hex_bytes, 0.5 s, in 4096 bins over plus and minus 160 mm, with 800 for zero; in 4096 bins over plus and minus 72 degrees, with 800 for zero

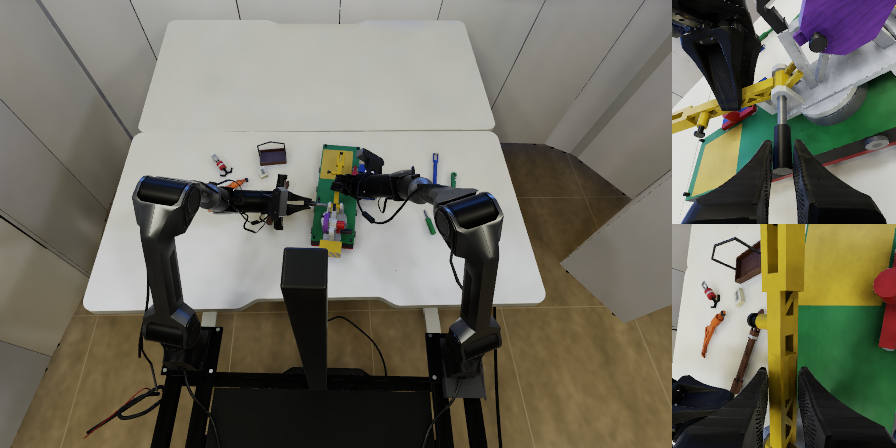R 27 870 615, -67 62 41, 71 69 12, 19. L -63 882 569, 89 40 24, -9 65 -75, 12. Camera 968, 2 87 50, 100 -2 0

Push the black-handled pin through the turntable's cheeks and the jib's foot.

800800800800800800EFF80B801815800800800FFF
